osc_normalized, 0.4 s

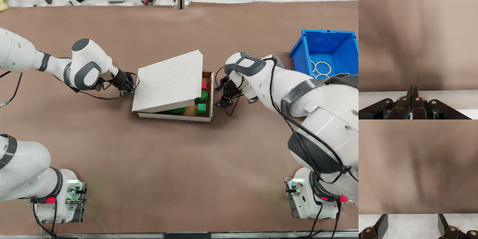R 399 -156 27, 4 50 -86, -100 7 0, 76. L 430 233 34, -4 -42 -91, 100 -9 0, 0. Camera -96 21 1036, 36 0 -93, -1 -100 0

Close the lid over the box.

[0.000, 0.000, 0.002, 0.002, -0.010, -0.006, -0.75, -0.001, -0.011, 0.001, 0.000, 0.000, 0.000, 1.00]
